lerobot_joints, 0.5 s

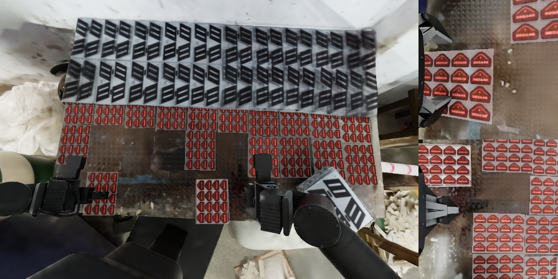R joints -51 -66 81 -125 -123 47 -60, 278 -205 87, 13 5 -99, 40 -92 0, 0. L joints -66 93 -147 -135 114 -4 47, 17 325 -2, -13 0 -99, 38 -92 -5, 97. Camera 275 -50 751, 15 7 -99, 39 -92 0
{"right_j1.pos": -51.4, "right_j2.pos": -66.1, "right_j3.pos": 81.3, "right_j4.pos": -125.1, "right_j5.pos": -123.0, "right_j6.pos": 46.5, "right_j7.pos": -60.5, "right_grip.pos": 0, "left_j1.pos": -66.0, "left_j2.pos": 92.6, "left_j3.pos": -147.3, "left_j4.pos": -135.3, "left_j5.pos": 114.1, "left_j6.pos": -4.0, "left_j7.pos": 46.7, "left_grip.pos": 91}

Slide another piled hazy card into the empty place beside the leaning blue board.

{"right_j1.pos": -51.4, "right_j2.pos": -66.1, "right_j3.pos": 81.3, "right_j4.pos": -125.1, "right_j5.pos": -123.0, "right_j6.pos": 46.5, "right_j7.pos": -60.5, "right_grip.pos": 0, "left_j1.pos": -64.5, "left_j2.pos": 90.1, "left_j3.pos": -150.1, "left_j4.pos": -137.1, "left_j5.pos": 103.3, "left_j6.pos": -17.5, "left_j7.pos": 48.1, "left_grip.pos": 88}
